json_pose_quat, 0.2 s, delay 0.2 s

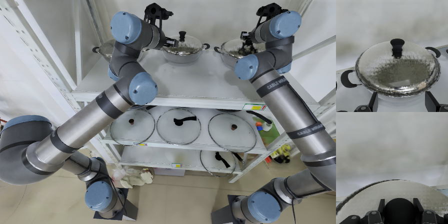R 668 -337 958, 88 -12 -45, -14 -99 0, 43. L 536 83 976, 83 -33 -45, -37 -93 0, 67. Camera -121 45 1239, 66 4 -75, 6 -100 0
{"right": {"position": [0.668, -0.337, 0.958], "rotation": [0.036, 0.850, -0.060, 0.522], "gripper": 0.043}, "left": {"position": [0.536, 0.083, 0.976], "rotation": [0.099, 0.837, -0.162, 0.513], "gripper": 0.067}}

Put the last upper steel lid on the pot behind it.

{"right": {"position": [0.669, -0.337, 0.960], "rotation": [0.031, 0.850, -0.063, 0.522], "gripper": 0.002}, "left": {"rotation": [0.100, 0.837, -0.161, 0.513]}}
